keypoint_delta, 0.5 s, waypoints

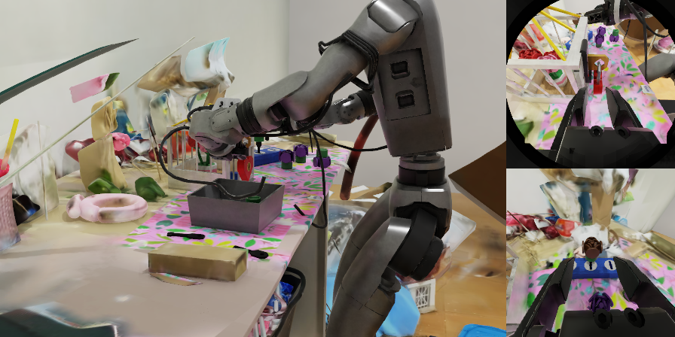R 48 268 1498, -64 26 72, 74 -1 67, 57. L -32 278 1231, 31 47 83, 94 0 -35, 27. Camera 368, 0 24 97, 100 0 0

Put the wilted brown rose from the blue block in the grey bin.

R472509531497505495503507501 L501502500506500498498500502
